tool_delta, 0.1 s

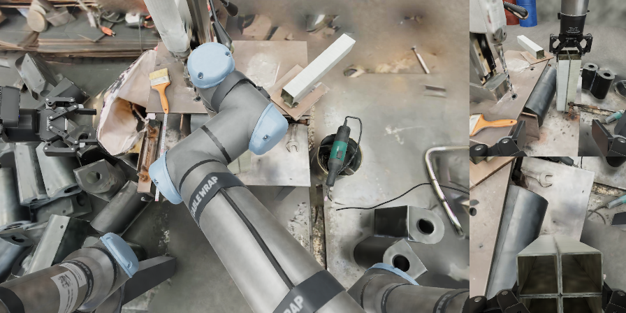R -32 626 263, 7 100 1, 18 0 -98, 81. L -371 527 253, 84 50 19, 22 1 -98, 82. Camera 893, -5 95 31, 100 5 0

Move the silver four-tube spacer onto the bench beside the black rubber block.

R499498502500499500461 L500500500500500500499
